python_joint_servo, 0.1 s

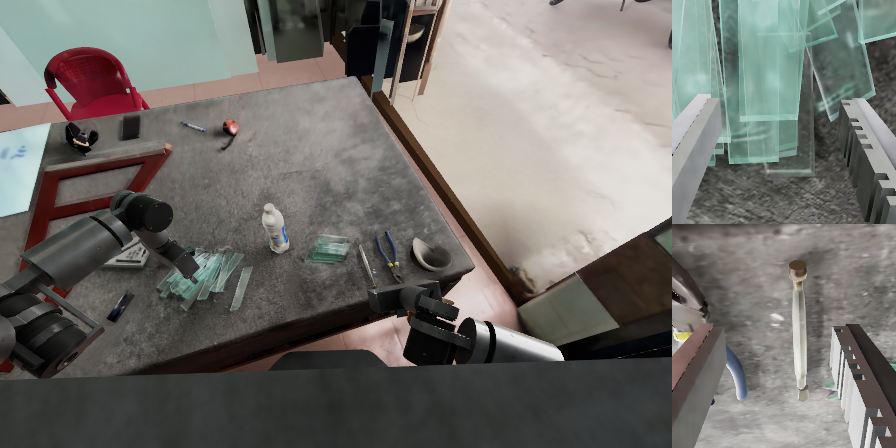R joints 108 -95 21 84 -7 -81 60, 358 -165 115, 44 8 -90, -17 99 0, 30. L joints -117 -82 128 -59 -31 83 8, 432 393 66, -14 -8 -99, -55 -82 15, 36. Torso joints 17. Base. Camera 84 -4 849, 55 -3 -83, -3 -100 2
right.servo_j([1.893, -1.655, 0.374, 1.463, -0.128, -1.421, 1.055])
right.gripper.move(0.030)
left.servo_j([-2.047, -1.435, 2.240, -1.028, -0.539, 1.444, 0.131])
left.gripper.move(0.036)
torso.move(0.017)
base.move(0.000, 0.000, 0.000)

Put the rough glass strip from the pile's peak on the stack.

left.servo_j([-2.048, -1.440, 2.241, -1.007, -0.539, 1.428, 0.139])
left.gripper.move(0.035)
